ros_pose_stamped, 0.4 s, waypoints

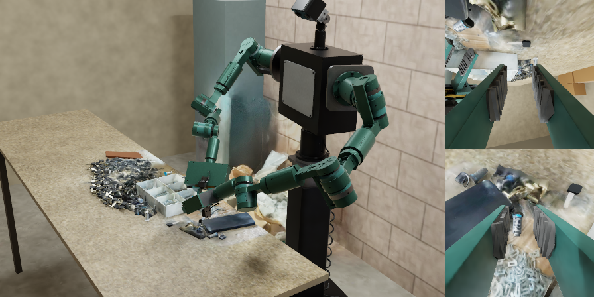R 462 126 47, 39 56 -73, 81 -59 -3, 24. L 528 202 94, 35 -74 -58, 91 42 2, 25. Camera 947 1676 862, -32 -88 -34, -94 34 0
right_pose: {position: {x: 0.4618, y: 0.1258, z: 0.0472}, orientation: {x: -0.833, y: -0.415, z: -0.321, w: 0.179}}
right_gripper: {position: 0.0242}
left_pose: {position: {x: 0.5278, y: 0.2016, z: 0.0940}, orientation: {x: 0.479, y: 0.747, z: -0.241, w: 0.392}}
left_gripper: {position: 0.0254}

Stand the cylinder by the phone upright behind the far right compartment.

right_pose: {position: {x: 0.4589, y: 0.1253, z: 0.0463}, orientation: {x: -0.837, y: -0.408, z: -0.317, w: 0.178}}
right_gripper: {position: 0.0241}
left_pose: {position: {x: 0.5279, y: 0.2015, z: 0.0940}, orientation: {x: 0.479, y: 0.747, z: -0.241, w: 0.392}}
left_gripper: {position: 0.0265}
